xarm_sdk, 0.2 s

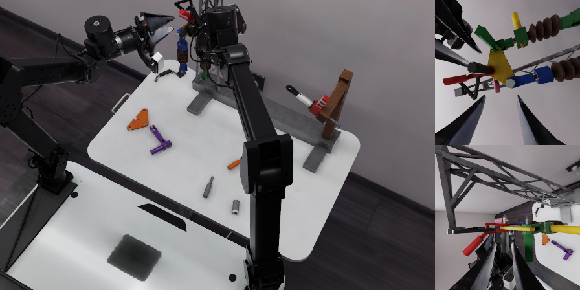R 385 91 395, 52 74 -43, -3 -49 -87, 27. L 405 178 366, 82 -56 6, 25 26 -93, 54. Camera -399 -397 1233, 51 27 -82, 48 -88 0
right.set_servo_cartesian([385.4, 90.7, 395.0, -116.5, -13.5, -28.5])
right.set_gripper_position(258)
left.set_servo_cartesian([404.5, 178.1, 366.3, -86.1, 20.5, -123.0])
left.set_gripper_position(526)

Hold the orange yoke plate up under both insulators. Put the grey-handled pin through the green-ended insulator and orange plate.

right.set_servo_cartesian([367.0, 66.4, 399.0, -119.3, -13.7, -28.3])
right.set_gripper_position(275)
left.set_servo_cartesian([407.7, 195.5, 334.5, -96.6, 26.5, -127.3])
left.set_gripper_position(572)
